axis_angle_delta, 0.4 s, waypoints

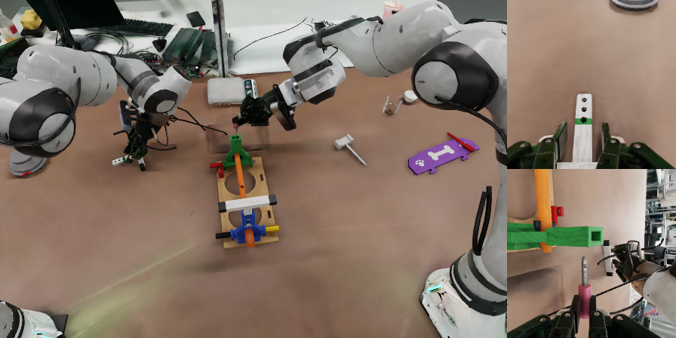R 567 -23 130, -4 87 -49, -2 49 87, 13. L 558 354 20, -18 64 -75, 96 27 -1, 42. Camera -202 3 857, 62 -6 -79, -10 -99 0

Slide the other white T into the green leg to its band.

right position: 0.0 0.0 0.0; rotation: 0.72 -0.60 0.34 0.2; gripper: 0.0
left position: -0.1 0.0 -0.3; rotation: -0.65 -0.69 0.33 1.1; gripper: 4.2
